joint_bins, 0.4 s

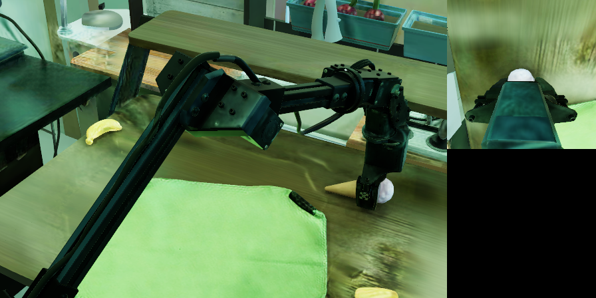R joints -18 51 -34 0 67 66, 458 -151 21, 11 -4 -99, -99 -8 -11, 39. Camera -200 -296 515, 73 41 -55, 49 -87 0

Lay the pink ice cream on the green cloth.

129 118 119 126 149 129 0
